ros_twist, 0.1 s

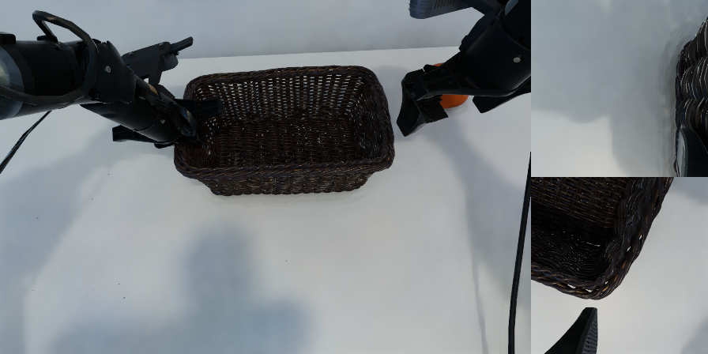R 329 -190 180, 13 14 -98, 35 -93 -9, 100. L 391 128 67, 32 -28 -90, 2 -95 30, 13. Camera 57 9 506, 51 2 -86, -1 -100 -3

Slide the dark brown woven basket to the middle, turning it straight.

right_twist: {linear: {x: 0.062, y: -0.039, z: -0.023}, angular: {x: -0.06, y: -0.01, z: 0.06}}
right_gripper: {position: 0.100}
left_twist: {linear: {x: 0.000, y: 0.000, z: 0.000}, angular: {x: -0.01, y: 0.01, z: 0.04}}
left_gripper: {position: 0.052}
